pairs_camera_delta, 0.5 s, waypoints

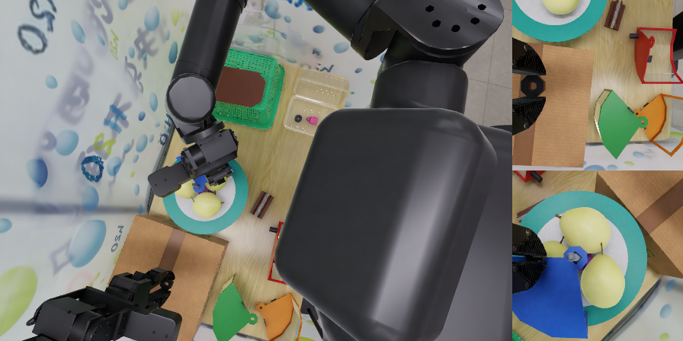R -113 17 717, -13 23 97, -50 -86 13, 5. L -205 258 605, 20 20 96, -23 96 -15, 25. Camera 973, 0 -16 -99

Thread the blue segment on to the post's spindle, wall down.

R: position x=-1 y=+1 z=+3 rotation rx=+0.0 ry=-0.2 rz=+0.0 grip=+17 | L: position x=+0 y=+0 z=+0 rotation rx=-0.1 ry=+0.0 rz=+0.1 grip=-25
